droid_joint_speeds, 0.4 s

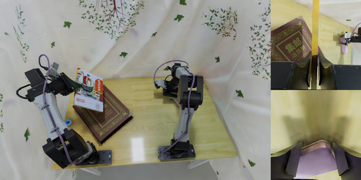R joints -8 120 85 -55 -17 -92, 382 -271 16, 3 29 -96, 99 -11 0, 70. L joints 32 74 77 -53 47 -5, 306 272 286, 76 -40 -52, 2 -79 62, 11. Camera -169 -17 908, 56 -1 -83, -6 -100 -3

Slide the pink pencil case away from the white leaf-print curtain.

[-0.17, -0.04, -0.07, -0.01, -0.01, -0.06, 0.19, 0.00, 0.00, 0.00, 0.00, 0.00, 0.00, 1.00]
